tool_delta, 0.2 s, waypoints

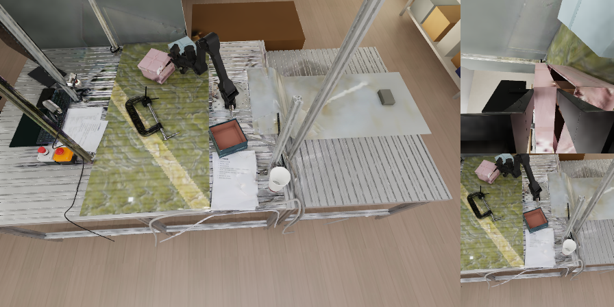R -368 971 1158, -87 12 48, 16 99 5, 26. Camera 1084, 0 89 45, 100 0 0

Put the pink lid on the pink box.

R500505500501500501493
